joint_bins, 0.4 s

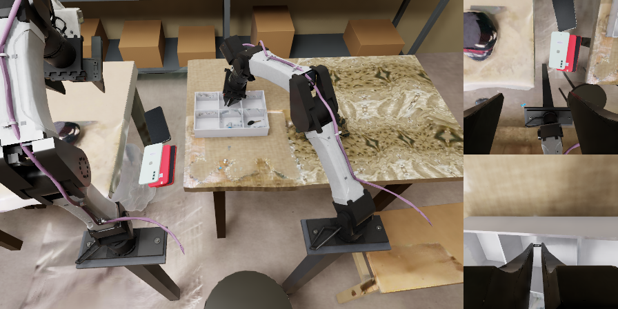R joints 30 143 125 -45 0 39, 480 1 24, 39 22 -89, -10 -95 -28, 10. L joints 11 86 111 -87 4 9, 278 349 304, 47 2 -88, 2 -100 -1, 87. Camera -240 40 777, 55 -4 -83, -6 -100 1

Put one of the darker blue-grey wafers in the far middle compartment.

127 129 129 127 128 128 73 128 128 128 128 128 128 255
